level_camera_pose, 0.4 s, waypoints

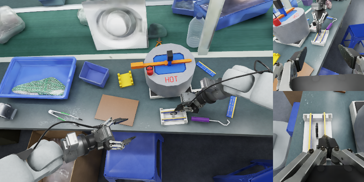R 75 817 303, -62 78 -2, -4 -1 100, 3. L -110 698 195, 77 50 40, 41 9 -91, 69. Camera 850, -11 89 45, 99 12 0
R519704326438578498496499600003 L473674299577550540541509409069

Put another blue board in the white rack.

R519705326438578498496499600018 L473674299577551540541509409070
